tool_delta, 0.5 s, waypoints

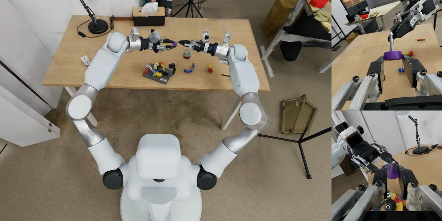R 85 648 763, -96 0 29, 27 34 90, 16. L 45 665 765, 92 27 30, 24 22 -95, 28. Camera 877, 1 88 48, 100 -1 0

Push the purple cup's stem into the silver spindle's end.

R435485473484493488505 L502505467509482520488
